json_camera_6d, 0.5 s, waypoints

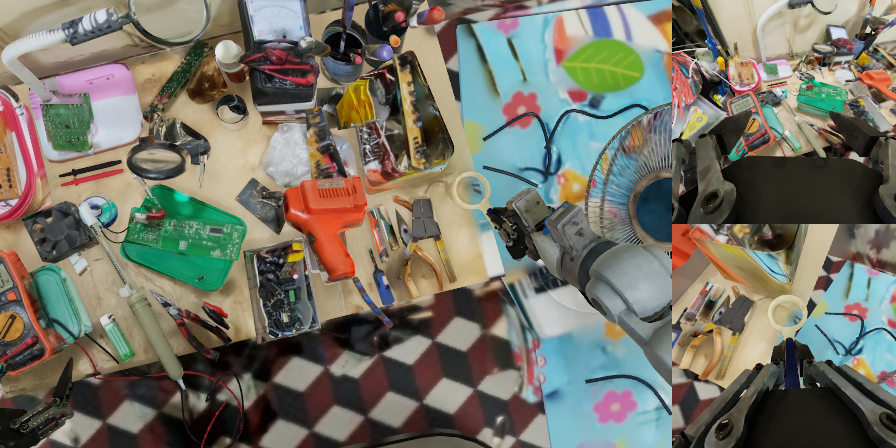R 255 -17 1034, -34 -30 89, 77 -63 9, 14. L -380 164 798, 4 -71 71, 100 5 -1, 101. Camera 1059, 0 -14 -99
{"right": {"position": [0.255, -0.017, 1.034], "rotation": [-0.532, -0.719, -0.447, 0.774, -0.627, 0.088], "gripper": 0.014}, "left": {"position": [-0.380, 0.164, 0.798], "rotation": [0.027, -0.706, -0.708, 0.999, 0.051, -0.012], "gripper": 0.101}}

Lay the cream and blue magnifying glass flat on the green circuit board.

{"right": {"position": [0.219, -0.020, 0.924], "rotation": [-0.636, -0.615, -0.467, 0.649, -0.753, 0.107], "gripper": 0.000}, "left": {"position": [-0.380, 0.164, 0.798], "rotation": [0.027, -0.706, -0.708, 0.999, 0.051, -0.012], "gripper": 0.101}}
